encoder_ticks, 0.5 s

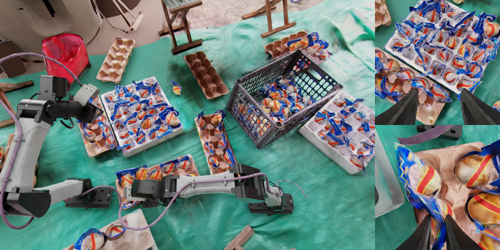R joints 91 127 100 -30 3 -9, 0 157 89, 5 54 -84, 98 12 13, 15. L joints -2 69 79 -66 16 23, 284 341 292, 52 -30 -80, -50 -87 0, 46. Camera -132 -14 966, 47 -1 -88, 3 -100 2
3082,3496,3190,1703,2085,1944,15,2021,2830,2947,1292,2233,2305,46

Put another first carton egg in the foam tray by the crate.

3072,3398,3313,1511,2100,1967,9,2021,2830,2947,1292,2233,2305,47
